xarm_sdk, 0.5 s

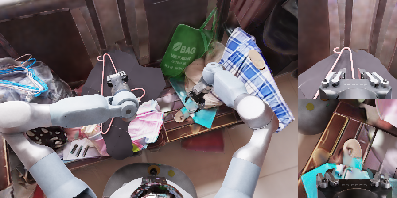R 495 -190 65, -30 19 -94, 72 69 -9, 77. L 563 211 344, 71 31 -63, 41 -91 2, 30. Camera 132 20 1319, 30 2 -95, 7 -100 0
right.set_servo_cartesian([495.4, -189.9, 65.1, -174.3, -19.8, 131.7])
right.set_gripper_position(635)
left.set_servo_cartesian([563.2, 211.4, 343.5, 178.0, -50.9, 25.9])
left.set_gripper_position(249)

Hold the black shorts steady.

right.set_servo_cartesian([489.5, -181.1, 40.8, -174.2, -20.6, 132.5])
right.set_gripper_position(643)
left.set_servo_cartesian([577.4, 205.4, 337.8, 178.0, -51.3, 33.3])
left.set_gripper_position(245)
